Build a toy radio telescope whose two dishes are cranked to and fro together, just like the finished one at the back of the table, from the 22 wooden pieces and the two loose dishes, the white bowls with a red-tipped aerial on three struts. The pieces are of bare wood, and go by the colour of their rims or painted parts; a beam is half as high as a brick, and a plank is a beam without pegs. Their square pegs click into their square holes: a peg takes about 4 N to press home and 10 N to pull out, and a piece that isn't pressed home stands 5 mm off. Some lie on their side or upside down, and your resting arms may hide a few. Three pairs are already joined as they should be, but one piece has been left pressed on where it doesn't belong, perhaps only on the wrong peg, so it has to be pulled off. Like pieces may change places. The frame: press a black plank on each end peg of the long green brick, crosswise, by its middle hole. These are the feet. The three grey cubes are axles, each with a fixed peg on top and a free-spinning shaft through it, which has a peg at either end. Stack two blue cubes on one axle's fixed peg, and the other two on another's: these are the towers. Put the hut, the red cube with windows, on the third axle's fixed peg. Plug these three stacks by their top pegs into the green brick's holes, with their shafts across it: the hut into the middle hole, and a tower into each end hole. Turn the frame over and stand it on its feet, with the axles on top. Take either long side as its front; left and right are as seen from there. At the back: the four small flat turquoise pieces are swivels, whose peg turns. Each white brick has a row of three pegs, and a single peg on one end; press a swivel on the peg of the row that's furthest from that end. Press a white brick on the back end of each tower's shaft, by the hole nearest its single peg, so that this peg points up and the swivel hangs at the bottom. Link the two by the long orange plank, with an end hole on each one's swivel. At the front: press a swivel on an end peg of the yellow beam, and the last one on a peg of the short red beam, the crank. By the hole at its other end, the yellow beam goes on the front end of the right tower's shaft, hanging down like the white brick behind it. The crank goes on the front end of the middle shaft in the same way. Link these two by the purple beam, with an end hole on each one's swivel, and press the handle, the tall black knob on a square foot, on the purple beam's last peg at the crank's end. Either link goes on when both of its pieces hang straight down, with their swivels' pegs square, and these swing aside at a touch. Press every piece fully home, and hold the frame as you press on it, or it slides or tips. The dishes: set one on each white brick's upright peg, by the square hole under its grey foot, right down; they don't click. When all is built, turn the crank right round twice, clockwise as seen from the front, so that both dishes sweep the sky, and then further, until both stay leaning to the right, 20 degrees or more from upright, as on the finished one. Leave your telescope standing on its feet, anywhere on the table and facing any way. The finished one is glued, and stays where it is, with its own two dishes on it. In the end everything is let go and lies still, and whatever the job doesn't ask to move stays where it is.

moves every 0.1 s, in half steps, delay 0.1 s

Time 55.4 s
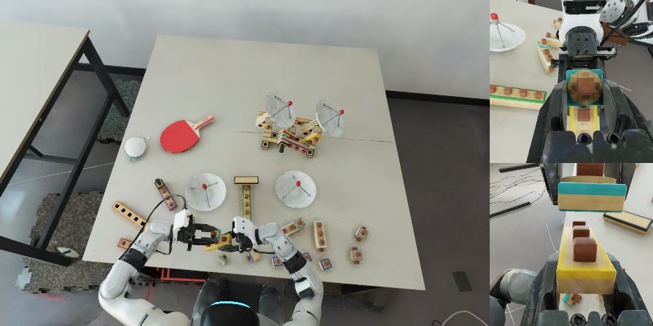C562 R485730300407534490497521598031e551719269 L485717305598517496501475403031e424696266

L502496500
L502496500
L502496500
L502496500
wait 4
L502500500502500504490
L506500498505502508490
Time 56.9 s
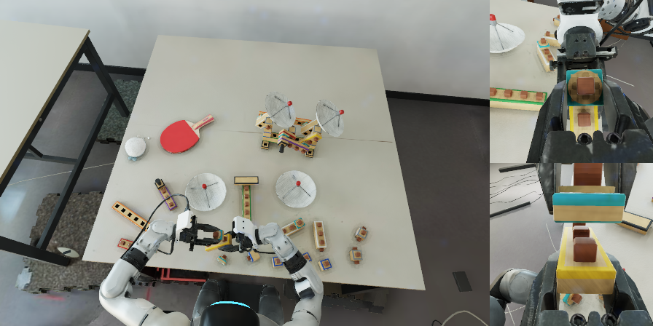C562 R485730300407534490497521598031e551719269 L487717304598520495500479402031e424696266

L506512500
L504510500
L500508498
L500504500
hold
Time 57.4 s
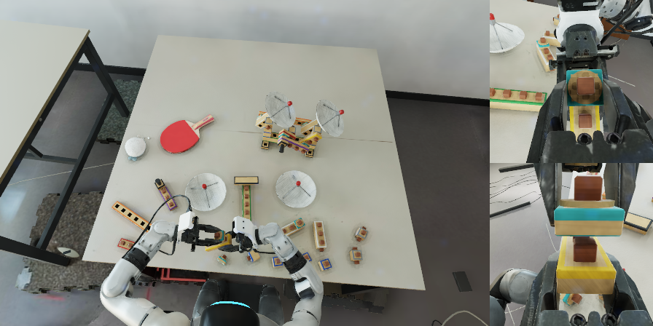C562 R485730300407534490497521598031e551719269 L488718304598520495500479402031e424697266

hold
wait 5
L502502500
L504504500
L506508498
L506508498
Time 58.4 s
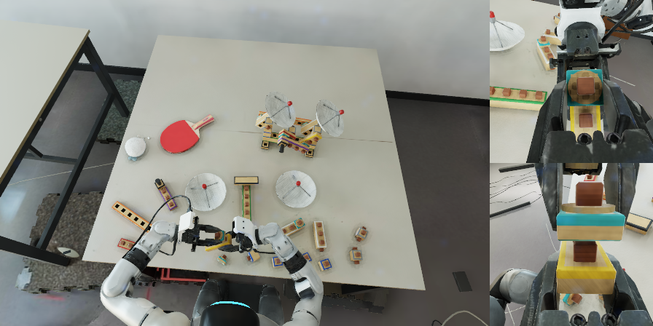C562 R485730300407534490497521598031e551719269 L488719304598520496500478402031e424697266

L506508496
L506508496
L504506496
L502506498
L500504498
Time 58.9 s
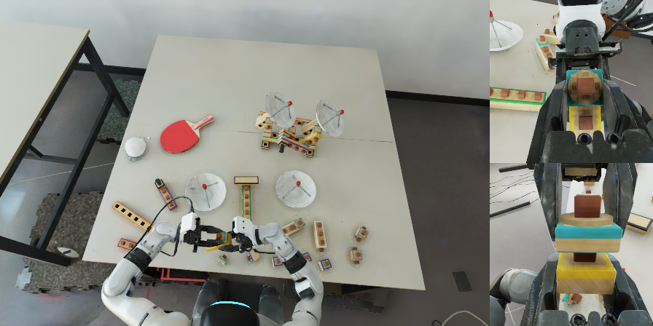C562 R485730300407534490497521598031e551719269 L489720304598520496500479402031e425698267

L500504498
hold
hold
hold
hold
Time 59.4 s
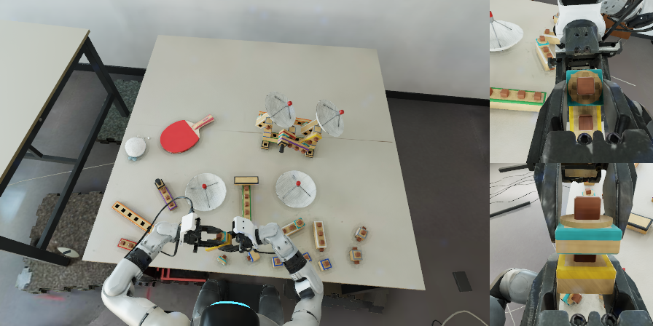C562 R485730300407534490497521598031e551719269 L489720304598520496500479402031e425698267

R498496500 L504508498
R496492500 L506512496498500500490
R496492500 L506510496
R494488500502498504490 L506510496498502502490
R492484501504498506490 L508514493
R492484501504498506490 L508514493
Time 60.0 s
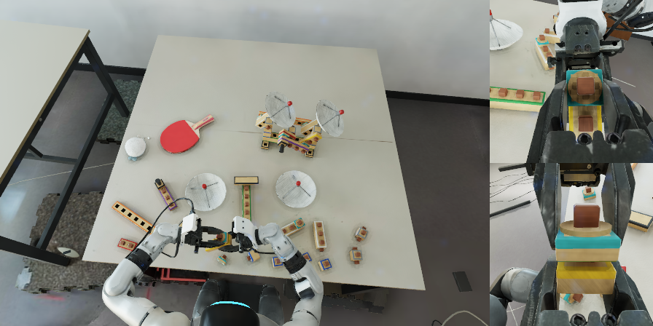C562 R485731300407535490498522597031e551719269 L490721304598520496500478402031e425698267

R494486502504498506490 L506510496
R494486500504498504490 L504508496
R494486500504498504490 L502508496
R494488500 L502508496
R494490500 L502510496
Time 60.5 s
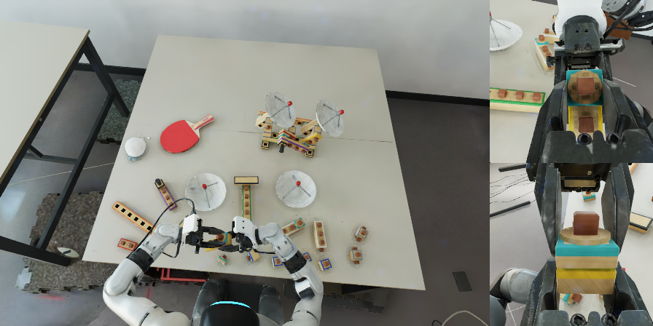C562 R485730300407535490498522598031e551719269 L490721304598519496500479402031e425699267

R496490500 L504510494
R496490500 L504510494
R496492498 L504510494
R496492498 L504510494
R496494498 L504512494494502502490
R496494498 L504512494494502502490
R496494498 L504512494494502502490
R498496498 L504512494494502502490
R498496498 L504512494494502502490
R498496498 L504512494494502502490
R498496498 L504512494494502502490
R498496498 L504512494494500502490
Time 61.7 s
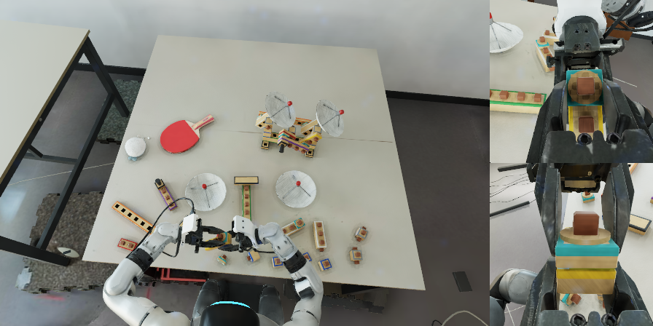C562 R485730301407535490498521598031e551719269 L490721304598519496500480402031e425699267

L504514494494500502490
L504514494494502502490
L504514494494502502490
L504514494494502502490
L506514494494500504490
L506514494494500504490
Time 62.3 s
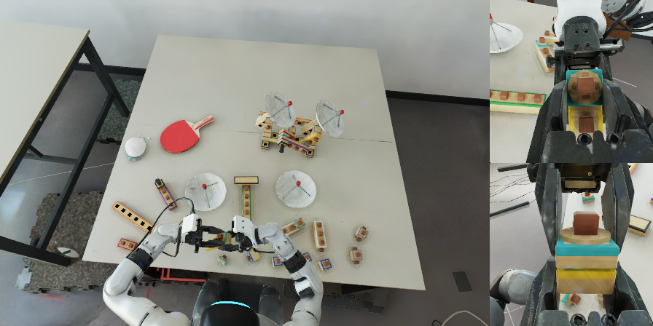C562 R485730301407535490498521598031e551719269 L490721304598519496499480402031e425699267

R500498498500498502521 L506514494494500502490
R500500500500498502521 L506514494494502502490
R502506500498500498517 L504514494494502502490
R504514506498504494500 L503512490494504502490
R506514506500504494500 L505512490494504502490
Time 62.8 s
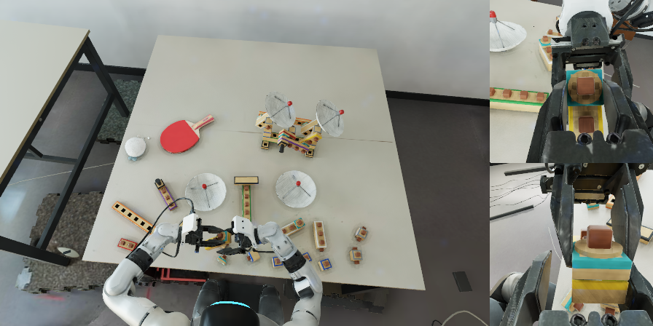C562 R484728300406531488494520598051e550719269 L490721305598519498502480402031e425699267

R506512506500504494500 L505510488494504502490
R506510504 L505510488494504502490
R528500506 L496518494492490507490
R549490507 L482526503491474513490
R557488506 L475522516493462515490
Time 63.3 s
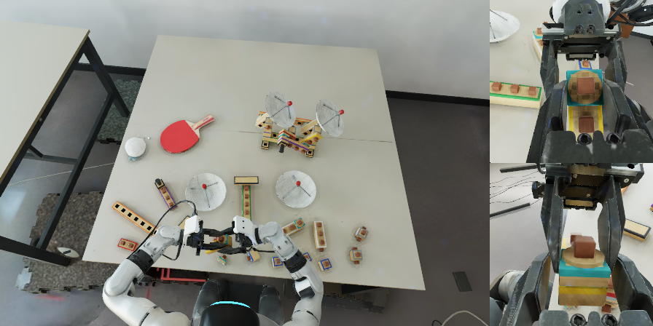C562 R486727301406533490495518598051e551719269 L490725303597523498504475403031e424699266

R552492504494502496500 L475516520495458514490
R534500500494502496500 L475512522497458512490
R520508499494502496500 L475512522497456514490
R510512497492502497500 L474512524497456514490
R510514499492504497500 L475514522495456514490
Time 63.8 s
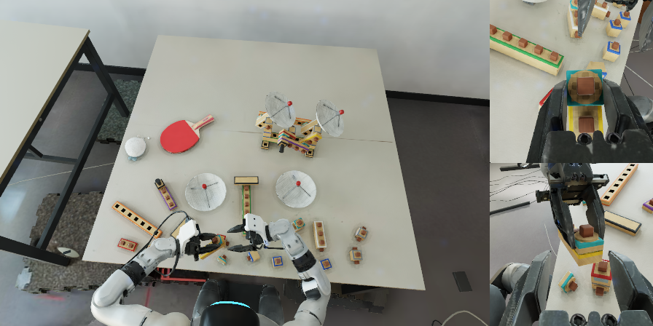C562 R492724301406533489495517598051e556716268 L484732305589538524536471411031e421695260

R510514499492504497500 L473516522495456514490
R510514499492504497500 L471516522495456514490
R508510499494502498500 L469516522495456514490
R506508500 L469516522495456516490
R504504502 L467516522495456516490
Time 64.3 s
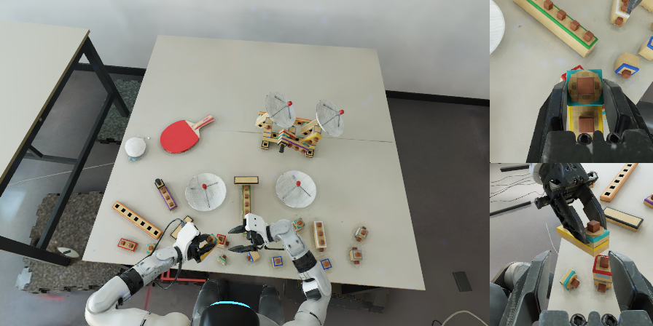C562 R493725301406533489496519598051e556716268 L479738307573551546564473428031e419693256

L465518520495456516490
L465520520495456516490
L465520520495456516490
L467518518493456517490
L465520518493454517490
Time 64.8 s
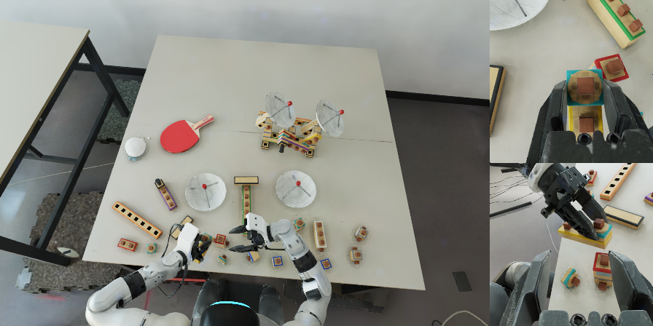C562 R494726301406533489496520598051e556717268 L473744310549562561586480452031e420694257

L465520518493454517490
L467518518495454516490
L463516521495454518490
L463516521495454518490
L463518519497458516490e513540513
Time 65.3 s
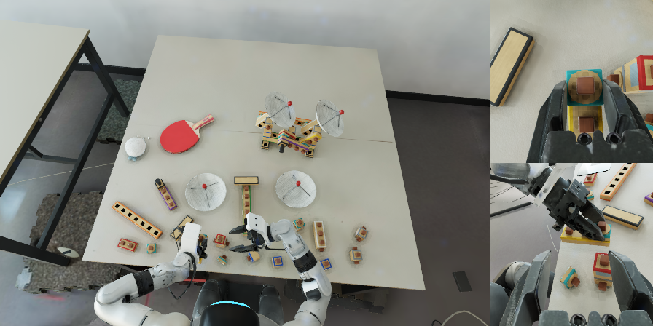C562 R494726301406533489496520598051e556717268 L468750311520572566598490481031e422699261

L467518516499464514490e513540507
L469510520501470512490
L476498526505478510490
L479502517504484506490
L485502515506490502490
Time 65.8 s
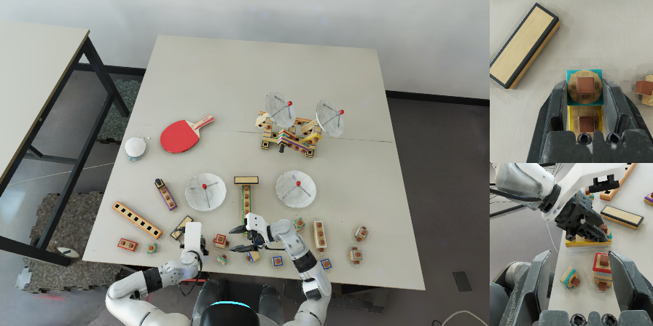C562 R494726301406533489496520598051e556717268 L463756312500577564600499501031e425706263

L489504513506492502490
L491506513506492502490
L491506511506494502490
L489502509504494502490
L488502505e499510492
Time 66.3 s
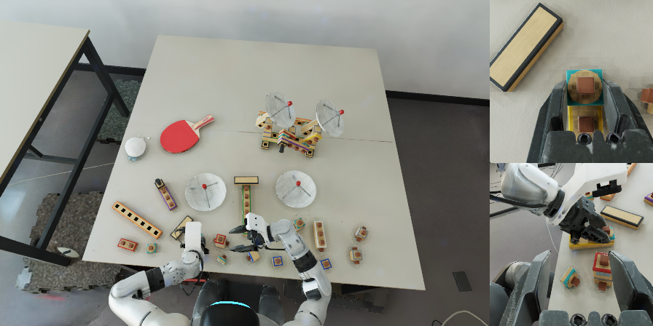C562 R494726301406533489496520598051e556717268 L463758314498575566600499504031e426709264

L490502503e499508492
L490500503
L490502503
L490502501
L490502501
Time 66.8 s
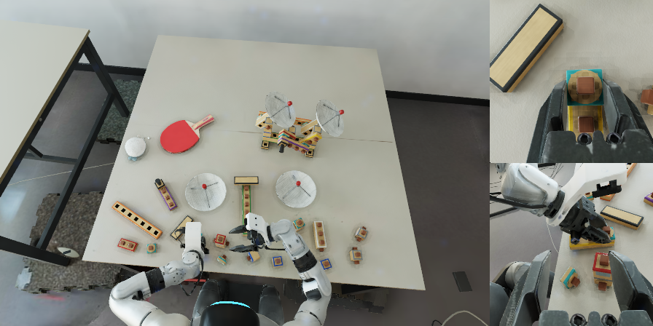C562 R494726301406533489496520598051e556717268 L463758314498574567600499504031e426710263

L490502501
L490502503
L490502503
L490502501
L490502501
L490502501
L488500503502494502490
L486500505506492502490
L482500505510490501490
L480498507510488501490
L482498505508490503490
L484498505504492504490
L484498503502494504490
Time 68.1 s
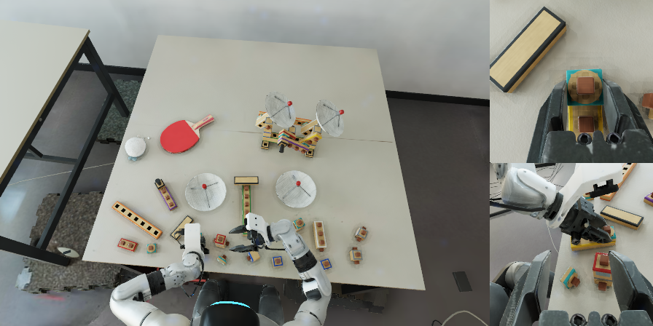C562 R494726301406533489496520598051e556717268 L463758314497571570600498507031e426711262

L484500503502494502490
L486500503
L486500503
L490500503
L494500500
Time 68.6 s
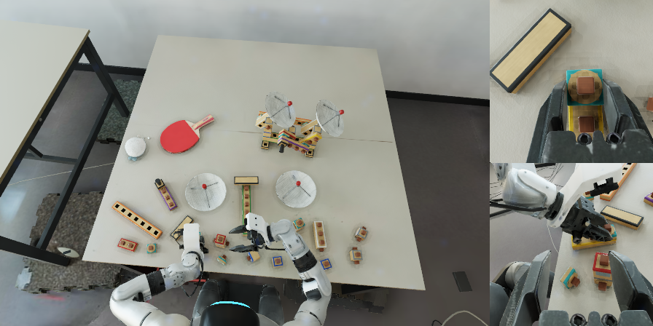C562 R494726301406533489496520598051e556717268 L462758315495570571600498509031e426711262

L496500500
hold
hold
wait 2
L498500500498500502521
L498500500498500502521
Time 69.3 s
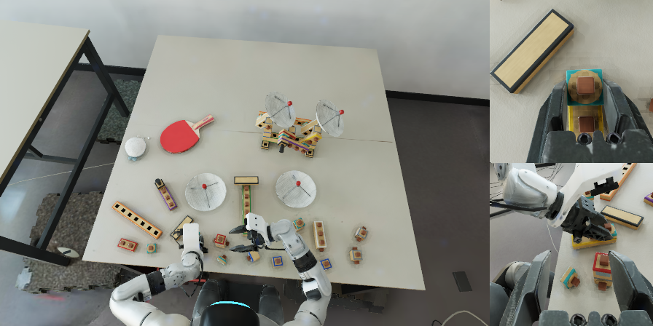C562 R494726301406533489496520598051e556717268 L461758315494570571600499510032e426711262

L502498500500502500517
L510494503
L510494503
L506494504
L504496504
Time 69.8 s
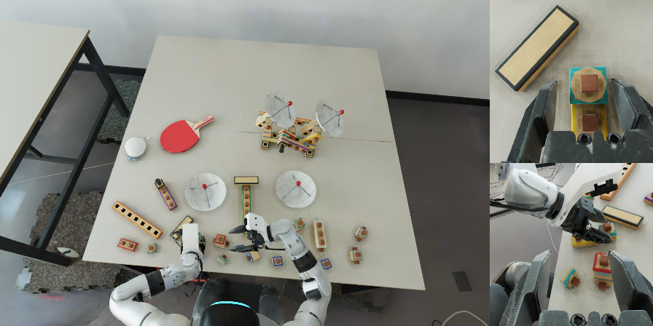C562 R494726301406533489496520598051e556717268 L460759314493571570600501510050e425711261

L507478487
L506460474500500500500
L485454461502498500500
L463460452504498500500
L463470462
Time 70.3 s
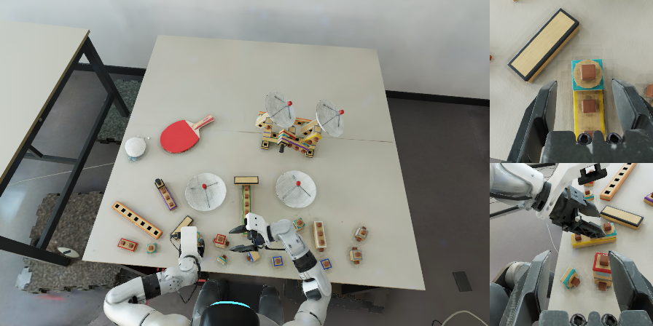C562 R494726301406533489496520598051e556717268 L458753309492570571599501510050e423707259

L462476473510502499500
L448482475514500499500
L440488472514498501500
L441490480516500499507
L437496480516500499507
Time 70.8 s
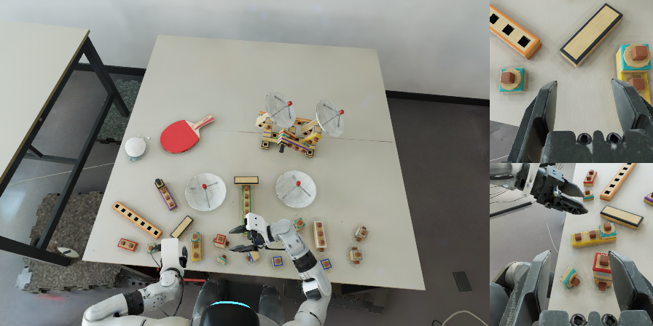C562 R494726301406533489496520598051e556717268 L445749302490565575599502512052e417695249

L429500483514498501500
L431502485514498499500
L435506486512498501500
L441508486510498501500
L449508485508498503500
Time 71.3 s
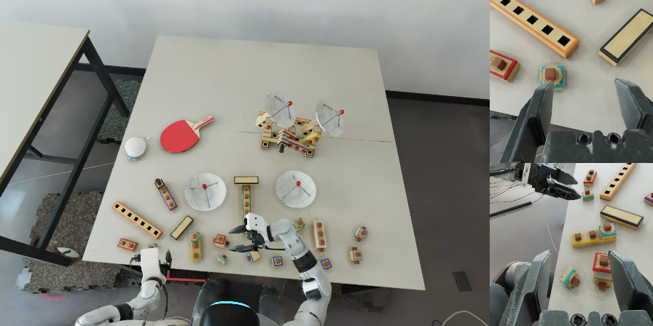C562 R494726301406533489496520598051e556717268 L432749299489557582599499513057e417688245

L455508487504498504500
L465514490
L474520494
L474522494498496504500
L476522494
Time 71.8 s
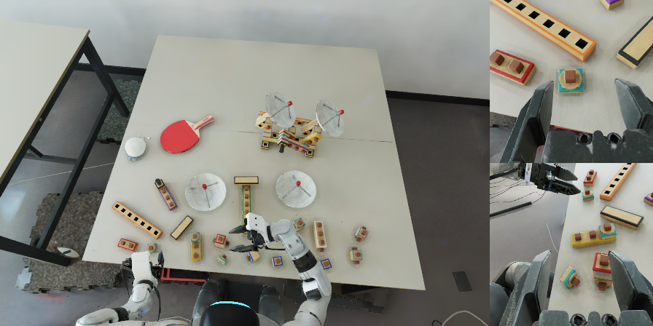C562 R494726301406533489496520598051e556717268 L426750299490552585599499513057e417689244

L478522494
L477522492
L479520491
L481516491
L485512491
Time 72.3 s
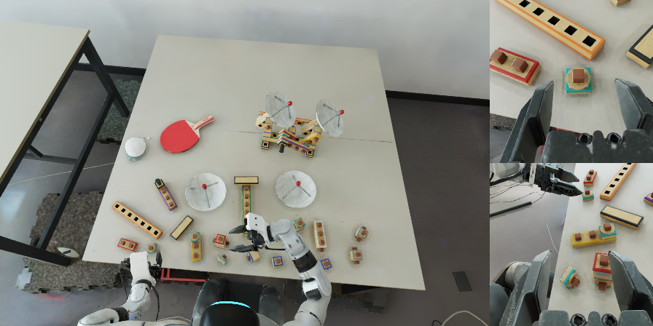C562 R494726301406533489496520598051e556717268 L424752300489551585599499513057e417692244

L489510491
L489510491
L489510489
L489510489
L493510490
